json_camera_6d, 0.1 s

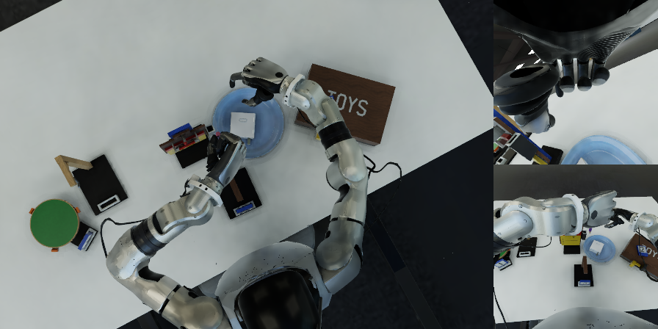R -14 -159 1205, -66 41 63, 59 80 10, 34, tips -7 -68 137, -7 -115 135, 5 -76 88, 19 -80 86, 30 -85 75. L -54 -57 1076, -37 -74 57, 90 -43 3, 9, tips 0 84 132, -2 106 131, 7 79 84, 22 81 85, 36 82 77. Camera 1339, 0 -7 -100
{"right": {"position": [-0.014, -0.159, 1.205], "rotation": [0.468, -0.436, 0.769, 0.588, 0.803, 0.097], "gripper": 0.034, "thumb": [-0.007, -0.068, 0.137], "index": [-0.007, -0.115, 0.135], "middle": [0.005, -0.076, 0.088], "ring": [0.019, -0.080, 0.086], "little": [0.030, -0.085, 0.075]}, "left": {"position": [-0.054, -0.057, 1.076], "rotation": [-0.222, -0.527, -0.821, 0.904, -0.426, 0.029], "gripper": 0.009, "thumb": [0.000, 0.084, 0.132], "index": [-0.002, 0.106, 0.131], "middle": [0.007, 0.079, 0.084], "ring": [0.022, 0.081, 0.085], "little": [0.036, 0.082, 0.077]}}

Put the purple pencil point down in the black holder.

{"right": {"position": [-0.014, -0.159, 1.205], "rotation": [0.468, -0.435, 0.769, 0.589, 0.803, 0.096], "gripper": 0.038, "thumb": [-0.007, -0.068, 0.137], "index": [-0.007, -0.115, 0.135], "middle": [0.005, -0.076, 0.088], "ring": [0.019, -0.080, 0.086], "little": [0.030, -0.085, 0.075]}, "left": {"position": [-0.051, -0.072, 1.083], "rotation": [-0.178, -0.514, -0.839, 0.899, -0.432, 0.074], "gripper": 0.000, "thumb": [0.000, 0.084, 0.132], "index": [-0.002, 0.106, 0.131], "middle": [0.007, 0.079, 0.084], "ring": [0.022, 0.081, 0.085], "little": [0.036, 0.082, 0.077]}}
